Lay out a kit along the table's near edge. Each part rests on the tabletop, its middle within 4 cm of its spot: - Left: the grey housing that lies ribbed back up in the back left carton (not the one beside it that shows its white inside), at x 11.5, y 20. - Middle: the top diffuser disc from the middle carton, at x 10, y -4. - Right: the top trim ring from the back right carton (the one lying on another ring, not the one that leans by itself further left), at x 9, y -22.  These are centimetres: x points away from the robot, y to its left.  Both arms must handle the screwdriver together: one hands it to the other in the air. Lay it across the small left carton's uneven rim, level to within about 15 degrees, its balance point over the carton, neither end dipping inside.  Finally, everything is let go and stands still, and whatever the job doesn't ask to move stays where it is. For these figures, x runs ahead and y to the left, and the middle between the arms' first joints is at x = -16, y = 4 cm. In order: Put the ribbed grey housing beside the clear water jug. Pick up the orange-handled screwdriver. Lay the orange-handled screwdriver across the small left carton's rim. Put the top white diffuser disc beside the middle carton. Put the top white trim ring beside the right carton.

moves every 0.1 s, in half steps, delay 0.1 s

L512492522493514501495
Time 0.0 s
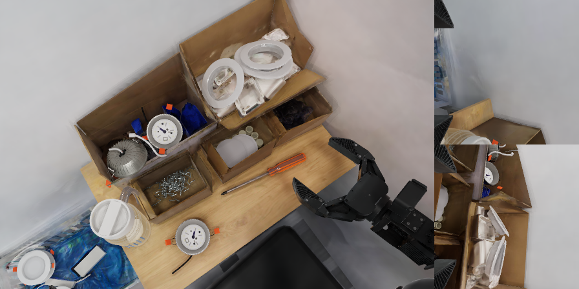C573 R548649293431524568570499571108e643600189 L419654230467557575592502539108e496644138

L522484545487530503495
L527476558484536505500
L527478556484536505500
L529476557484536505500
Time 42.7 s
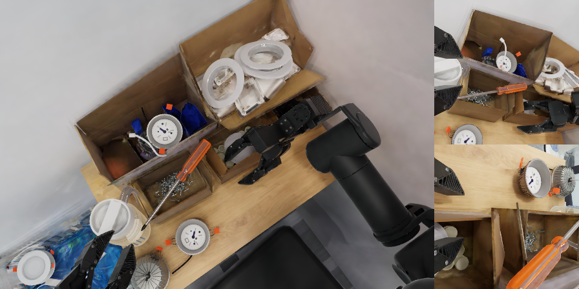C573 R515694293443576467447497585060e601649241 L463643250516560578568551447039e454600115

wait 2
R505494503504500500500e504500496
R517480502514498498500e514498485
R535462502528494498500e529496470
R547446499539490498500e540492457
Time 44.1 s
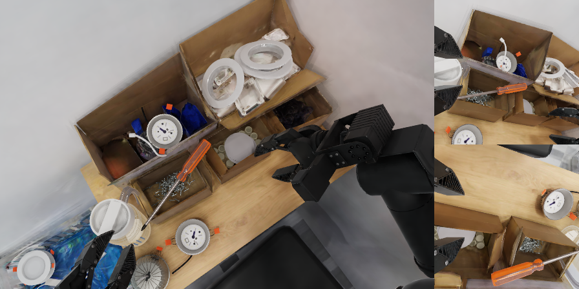C573 R531670293450587503436461566060e615645226 L463643250516560578568551447039e454600115

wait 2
R500500500501500498500e498500499
R497500501505494498500e496502503
R489498504513486497500e495504511
R483498507518480496500e491506518
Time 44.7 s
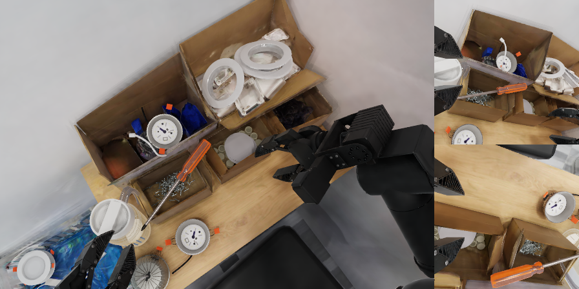C573 R531670293452587504432459561060e614646227 L463643250516560578568551447039e454600115

R479498510521474493500e487506525
R478500512527470491500e487508529
R478500513530466490500e486506531
R478500513532462489500e485506535
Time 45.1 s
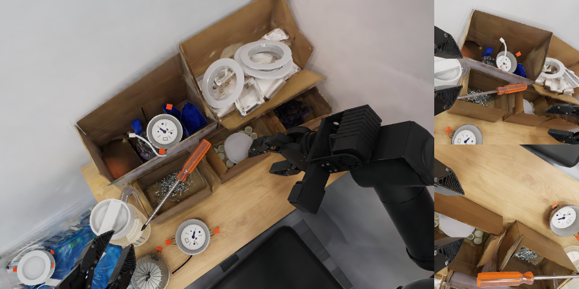C573 R527670294456589510419455537060e612647232 L463643250516560578568551447039e454600115

R481502515534460486500e483506538
R483504516537458485500e482506540
R482504518538458483500e479504541
R485506521536458482500e479504541
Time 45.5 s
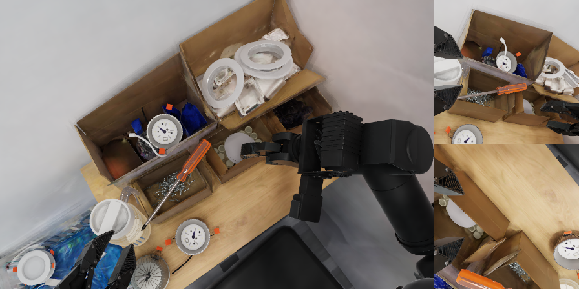C573 R524672297461590522408461499060e608648239 L463643250516560578568551447039e454600115

R488506523536458482500e480502544
R493506528537460480500e482500540
R494504526532462480500e483500538
R496504525530466481500e482498536
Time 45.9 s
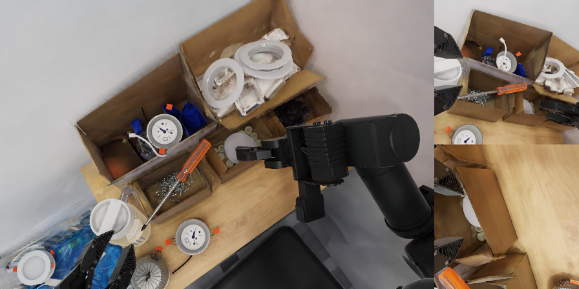C573 R523673301466588533409479464060e605648247 L463643250516560578568551447039e454600115

R500504527526470484500e486498531
R500502522522474487500e489498526
R501502521520478488500e489498521
R499500515513484491500e491498518
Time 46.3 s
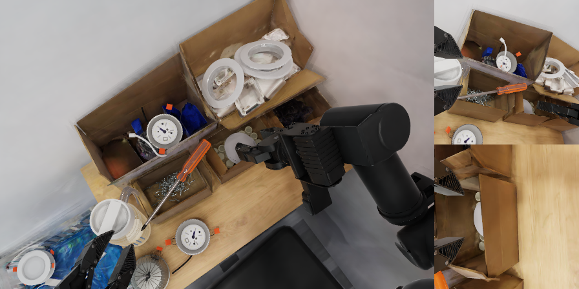C573 R524674306468585542417496445060e603648252 L463643250516560578568551447039e454600115

R499500511507490495500e495498511
R500500504e497500505
hold
hold
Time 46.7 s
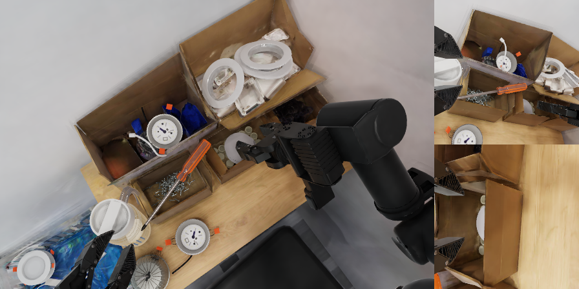C573 R524674307469585543419500441060e602647253 L463643250516560578568551447039e454600115

hold
hold
R498500499500500500517
R499500502500500500517
R499500502500500500514
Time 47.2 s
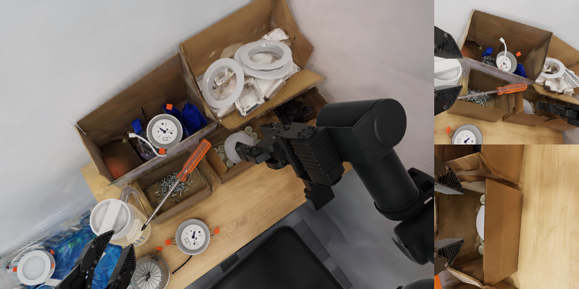C573 R524674307469585543419500441072e602647253 L463643250516560578568551447039e454600115

R500500500500500500505
hold
hold
hold
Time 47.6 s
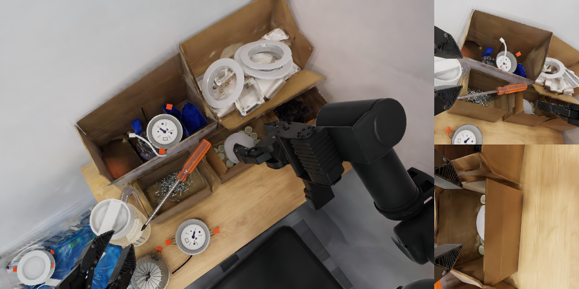C573 R524674307469585543419500441077e602647254 L463643250516560578568551447039e454600115

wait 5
R497504501e498500499
R489518504498502499500e499500502
R480536508e498500504
R475550514496502500500e499498506
R474558520e498498508
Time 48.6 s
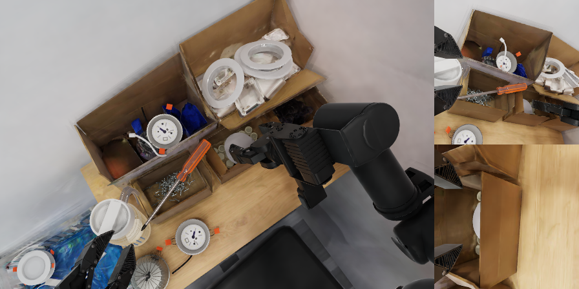C573 R520681309469585542419499442077e601647254 L463643250516560578568551447039e454600115

R473560527e497498510
R476556526502500501500e498498508
R480548526504498502500e501498507
R487538521e499498506
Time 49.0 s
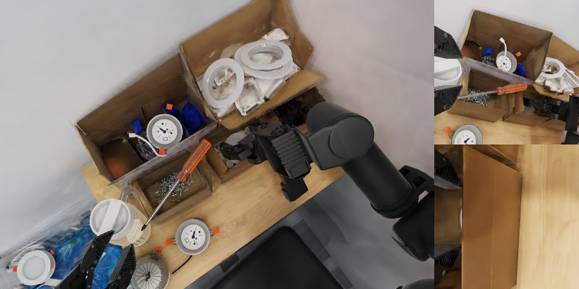C573 R515692314468585543419499442077e601647256 L463643250516560578568551447039e454600115

R493524514e497498505
R495508509e497500505
R498500504
hold
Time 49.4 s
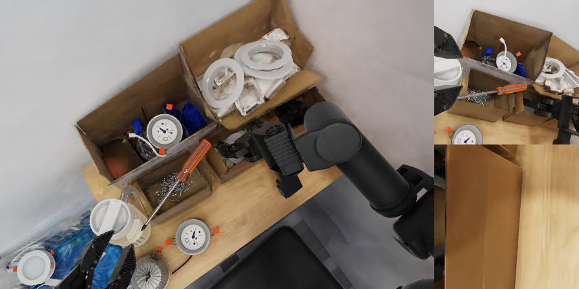C573 R515695316469585543419499441077e601647256 L463643250516560578568551447039e454600115

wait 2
R502500496e502500496
R510500485499500497500e505502489
R514500480e505502487
R509500487e503502490
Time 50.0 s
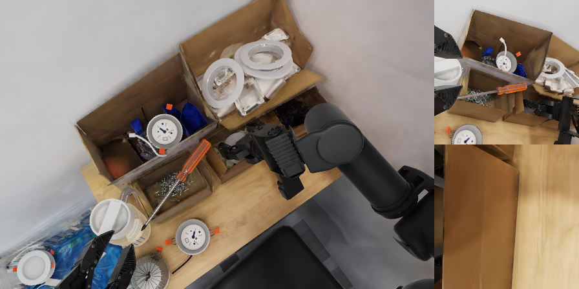C573 R516695314469585543419500441077e602647255 L463643250516560578568551447039e454600115

R503502495
hold
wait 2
R500500500498500499495
R500500500498500499495
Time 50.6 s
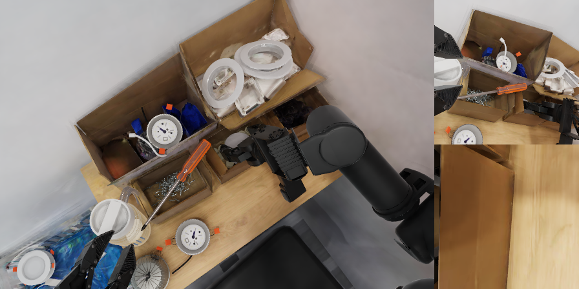C573 R517695313470586542419500441076e602647254 L463643250516560578568551447039e454600115

R499498502500500500495
R500500500500500500495
R500500500500500500495
R500500500500500500495
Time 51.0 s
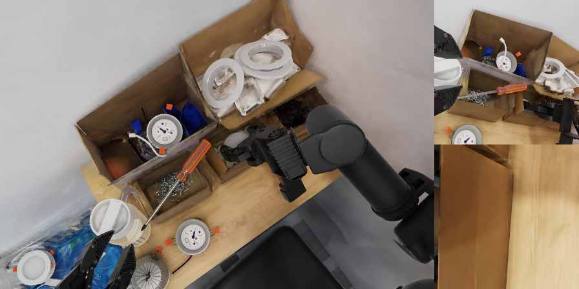C573 R517695313470586542419500441075e602647254 L463643250516560578568551447039e454600115

R500500500500500500508
hold
hold
hold
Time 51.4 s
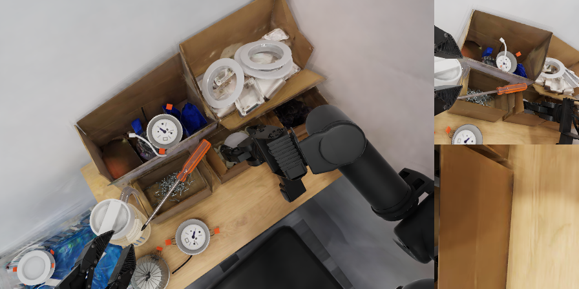C573 R517695313470586542419500441075e601647254 L463643250516560578568551447039e454600115

R497488501501504503500e500502496
R495460506503514508500e492504485
R497430510503526513500e480508472
R506418510501532516500e474510467
R514426507498530513500e476508468
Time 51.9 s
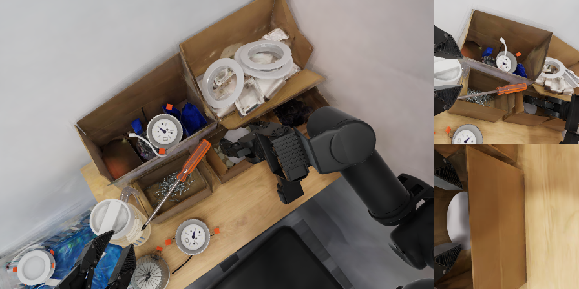C573 R517683315471583548411495454075e599648251 L463643250516560578568551447039e454600115

R516452504498520508500e482506478
R505478503500508504500e492502489
R503496499
hold
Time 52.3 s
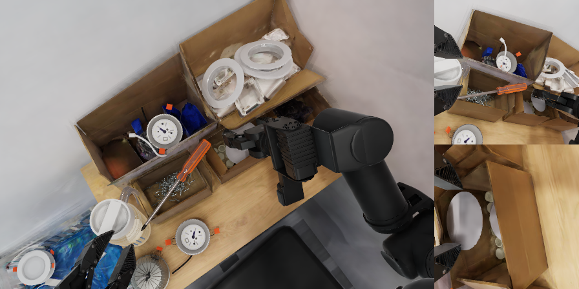C573 R519678315472582550408492462075e597649246 L463643250516560578568551447039e454600115

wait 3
R505500485e508500488
R522502448502504496500e531500457
R540500404504506493500e555498422
R549492372501504494500e569488403
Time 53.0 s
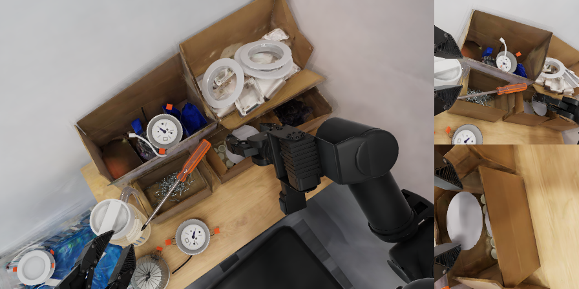C573 R523677306476582552406494466075e601649240 L463643250516560578568551447039e454600115

R547484376497504496500e567482408
R533486413e546482436
R516494459e523490469
R505500489
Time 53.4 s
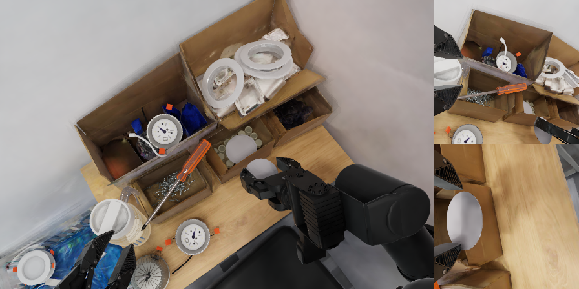C573 R529674289477583552406495467075e610647227 L463643250516560578568551447039e454600115

hold
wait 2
R496514494498502499500e502498496
R486546479495502497500e503498490
R473584455489498495500e503496486
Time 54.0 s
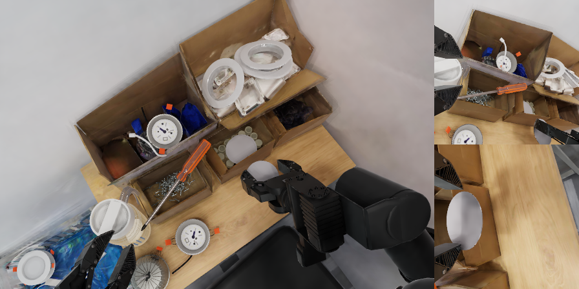C573 R528678288479583552405495469075e611646225 L463643250516560578568551447039e454600115

R467608436488496492500e502496483
R467610427492494489500e504496484
R474592428494490490500e503496486
R482560446496492494500e503498490
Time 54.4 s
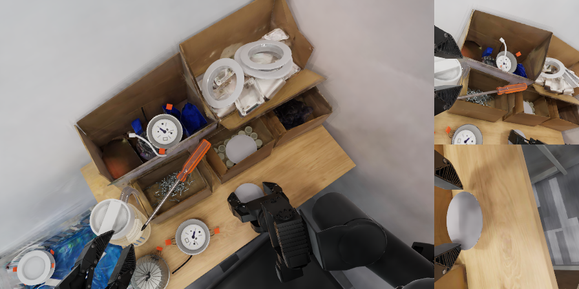C573 R522698276483587547406499466075e611646222 L463643250516560578568551447039e454600115

R495524475e504498496
R497506492
hold
hold
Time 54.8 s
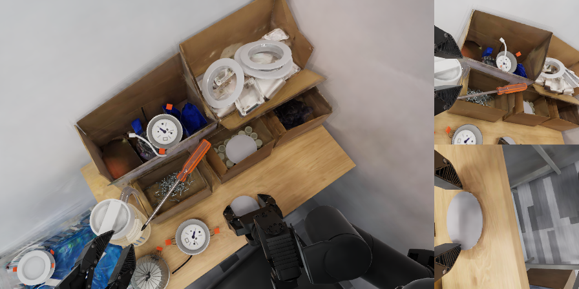C573 R521701273483587546406500465075e611646222 L463643250516560578568551447039e454600115

hold
R502502501500498500514
R502500501500498500514
R500500500500500500511
hold
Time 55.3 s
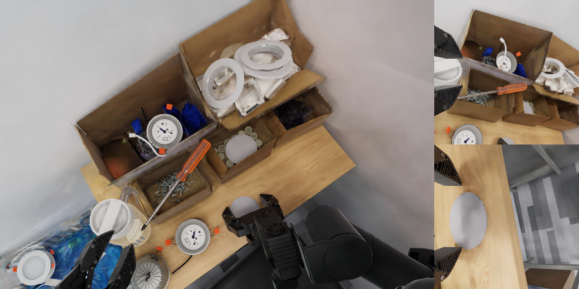C573 R521701273483587546407500464088e611646222 L463643250516560578568551447039e454600115

hold
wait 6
R499494497500496500500e503500504
R494474490500488500500e502502514
R490448484501474498500e501504530
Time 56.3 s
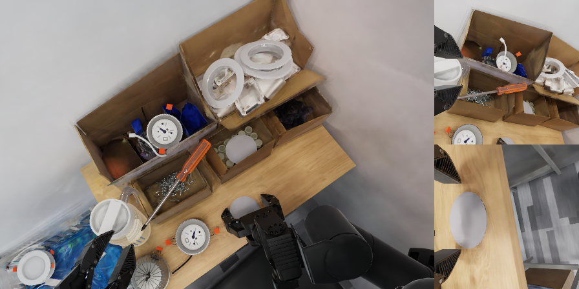C573 R521699272482588545408500461088e611646224 L463643250516560578568551447039e454600115

R489426481506464496500e500506540
R491412487514458498500e501506547
R491406487520454501500e500504549
R495410493521454502500e499504547
